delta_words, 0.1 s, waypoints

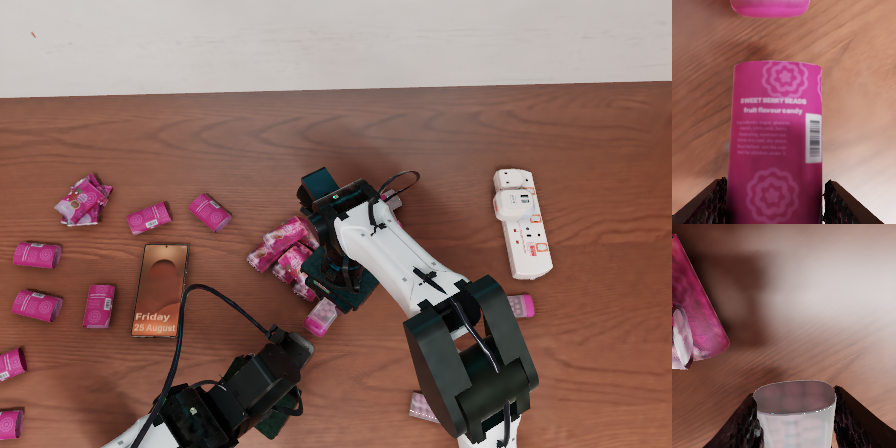R -2 848 256, -14 97 -20, 79 -2 -61, 34. L -83 848 136, 27 88 39, 81 1 -59, 42. Camera 920, 0 91 42, 100 0 0

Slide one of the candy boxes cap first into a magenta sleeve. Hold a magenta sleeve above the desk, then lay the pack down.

R right 4 up 1 away 7 tipaway 0 close 4 L right 5 up 17 away 4 tipaway 2 ccw 2 tipright 2 close 6
